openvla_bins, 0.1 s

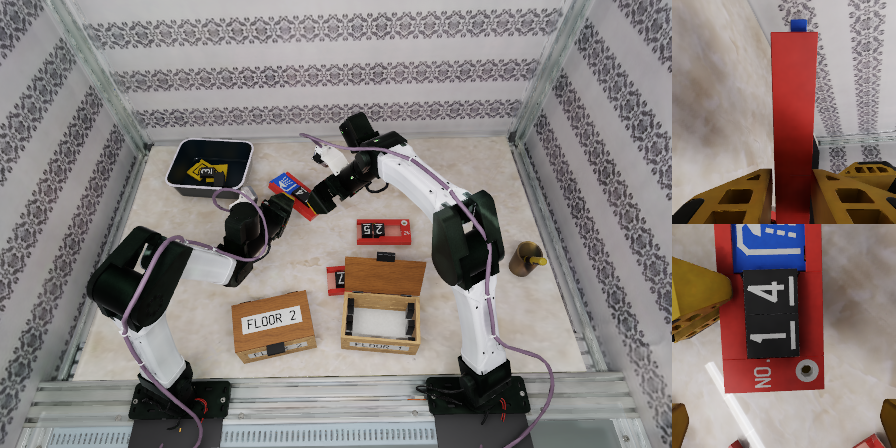R -20 -66 950, -56 34 76, 57 -51 64, 92. L -114 -52 977, 45 -58 68, 31 -61 -73, 16. Camera 893, -3 -56 -83

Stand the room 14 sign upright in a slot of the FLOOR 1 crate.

128 128 128 128 128 127 253 128 128 128 128 128 128 0
